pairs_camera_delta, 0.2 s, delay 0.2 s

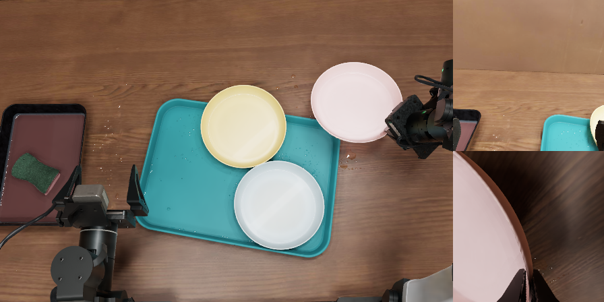R 325 -42 878, -24 3 97, 63 76 14, 6. L -203 36 747, 1 -93 37, 100 -2 -6, 94. Camera 918, -2 -33 -95

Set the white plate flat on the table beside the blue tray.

R: position x=+39 y=-28 z=+41 rotation rx=+2.1 ry=-3.6 rz=-3.3 grip=-6 | L: position x=+0 y=+0 z=+0
